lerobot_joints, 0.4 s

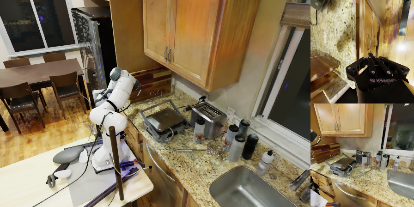R joints 32 56 50 -112 -88 106 47, 222 515 0, 55 -18 -82, -83 0 -55, 0. Camera -223 -925 1085, 44 72 -54, 85 -52 0
{"j1.pos": 32.4, "j2.pos": 56.1, "j3.pos": 49.7, "j4.pos": -112.1, "j5.pos": -87.9, "j6.pos": 105.8, "j7.pos": 46.9, "grip.pos": 0}

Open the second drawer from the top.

{"j1.pos": 45.7, "j2.pos": 66.2, "j3.pos": 41.2, "j4.pos": -99.8, "j5.pos": -93.5, "j6.pos": 101.6, "j7.pos": 53.1, "grip.pos": 0}
